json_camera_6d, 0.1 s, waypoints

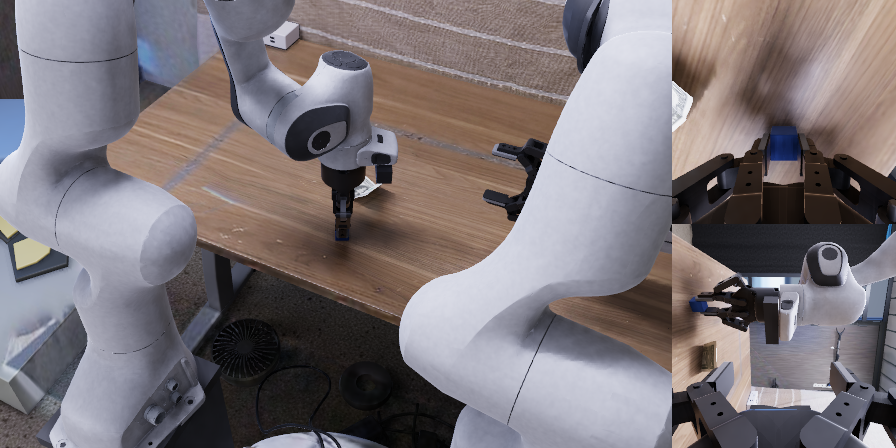R 245 -79 1051, -91 -29 30, 0 -72 -69, 85. L 12 -1 1205, -1 73 69, 0 69 -73, 23. Camera 864, 0 -72 -69
{"right": {"position": [0.245, -0.079, 1.051], "rotation": [-0.419, 0.630, -0.654, 0.004, -0.719, -0.695], "gripper": 0.085}, "left": {"position": [0.012, -0.001, 1.205], "rotation": [1.000, 0.005, 0.003, -0.001, 0.688, -0.726], "gripper": 0.023}}

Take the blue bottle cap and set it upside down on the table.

{"right": {"position": [0.245, -0.079, 1.051], "rotation": [-0.417, 0.631, -0.654, -0.006, -0.721, -0.693], "gripper": 0.085}, "left": {"position": [0.012, -0.009, 1.198], "rotation": [1.000, -0.004, 0.010, 0.010, 0.689, -0.724], "gripper": 0.000}}
